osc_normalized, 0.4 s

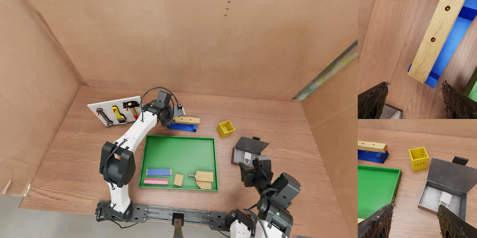R 235 -286 205, 80 14 -58, 17 -99 0, 52. L 489 90 134, 45 -21 -87, -86 -35 -36, 68. Camera 62 10 881, 48 3 -87, 8 -100 1

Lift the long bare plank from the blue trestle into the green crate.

[0.000, 0.000, 0.000, 0.000, 0.000, 0.000, -0.09, -0.012, -0.204, -0.052, 0.075, 0.235, -0.345, -0.42]
